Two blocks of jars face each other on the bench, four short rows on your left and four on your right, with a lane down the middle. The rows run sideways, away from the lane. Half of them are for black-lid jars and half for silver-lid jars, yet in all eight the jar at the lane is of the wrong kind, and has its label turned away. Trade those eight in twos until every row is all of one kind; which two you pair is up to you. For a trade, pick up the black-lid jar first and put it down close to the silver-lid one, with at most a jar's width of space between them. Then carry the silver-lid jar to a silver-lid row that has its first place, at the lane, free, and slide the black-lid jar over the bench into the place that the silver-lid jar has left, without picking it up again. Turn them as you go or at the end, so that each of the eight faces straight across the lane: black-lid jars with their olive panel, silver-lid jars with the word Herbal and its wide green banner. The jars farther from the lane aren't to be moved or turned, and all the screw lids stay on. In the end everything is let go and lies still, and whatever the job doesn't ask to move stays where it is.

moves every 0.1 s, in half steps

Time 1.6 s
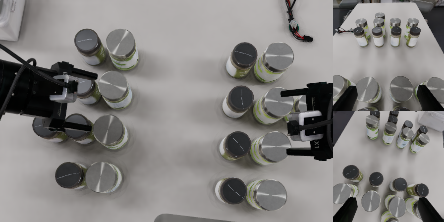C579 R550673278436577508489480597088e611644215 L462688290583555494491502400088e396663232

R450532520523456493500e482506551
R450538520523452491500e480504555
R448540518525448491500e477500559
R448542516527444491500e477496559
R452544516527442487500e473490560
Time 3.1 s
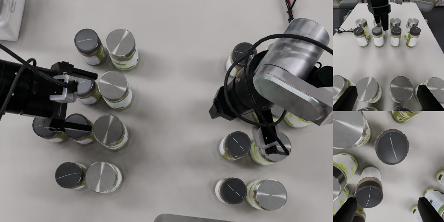C579 R533705293485599494410484460088e590631255 L462688290583555494491502400088e396663232

R523516527514460480500e477474525
R523510523510466481500e480478520
R520506520506472485500e484482516
R516504516505480489500e489486511
R509502511503490494500e493492507
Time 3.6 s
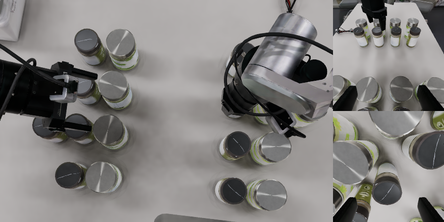C579 R538707298499600499422499438088e587626259 L462688290583555494491502400088e396663232

R502500504e496496502
hold
hold
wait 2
R498512500500500500487
R498524500500500500487
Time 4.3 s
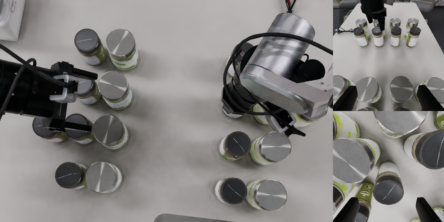C579 R538708299500600500422500437080e586626259 L462688290583555494491502400088e396663232

R500530498500500500493
R502532498
R502532498e491504505
R502532498e489502505
R500524500
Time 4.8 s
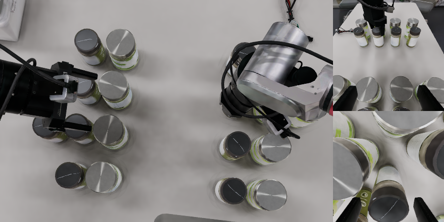C579 R538716299500600500422500437076e584628260 L462688290583555494491502400088e396663232

R500524498500500498488
R502530498500500498488
R502520498498500500471
R502508496498500500477
R500502498500500500486
